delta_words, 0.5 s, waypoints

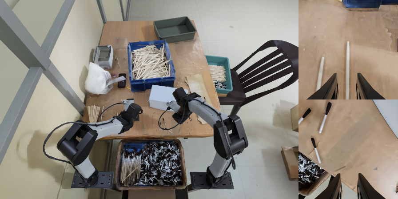R 163 872 409, -7 100 6, 72 1 69, 23. L -124 884 474, -2 69 73, 100 -4 7, 25. Camera 952, -1 84 54, 100 2 0

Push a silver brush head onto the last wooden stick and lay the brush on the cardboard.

R left 59 down 3 near 24 tipnear 2 ccw 8 tipright 3 open 1 L left 1 down 20 near 8 tipnear 2 cw 1 tipleft 2 open 1
